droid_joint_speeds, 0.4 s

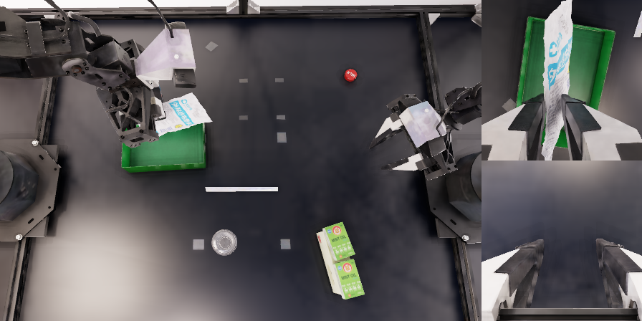R joints -52 -26 72 50 45 -109, 61 -268 54, -21 54 -82, 93 36 0, 41. L joints 18 -10 28 -2 58 7, 107 136 154, 5 -24 -97, -98 -20 0, 10. Camera -131 -4 693, 27 1 -96, 0 -100 -1

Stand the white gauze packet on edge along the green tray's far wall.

[0.00, 0.00, 0.00, 0.00, 0.00, 0.00, 0.33, -0.05, 0.05, -0.01, 0.20, 0.15, 0.02, 0.92]
